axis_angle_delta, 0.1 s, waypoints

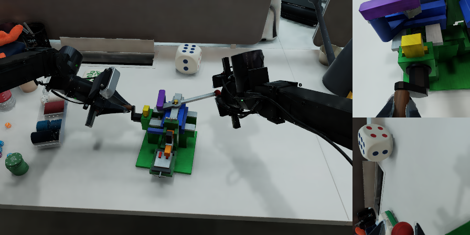R 505 -105 139, 73 31 -61, -56 -25 -79, 30. L 466 133 106, 5 -86 -51, -97 8 -24, 14. Camera -32 -36 616, 68 5 -73, 7 -100 0

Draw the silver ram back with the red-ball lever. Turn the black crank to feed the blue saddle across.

right position: 0.0 0.1 0.0; rotation: 0.09 0.92 -0.39 0.5; gripper: 3.0
left position: -0.6 0.2 0.2; rotation: 0.55 -0.78 0.29 1.0; gripper: 0.0
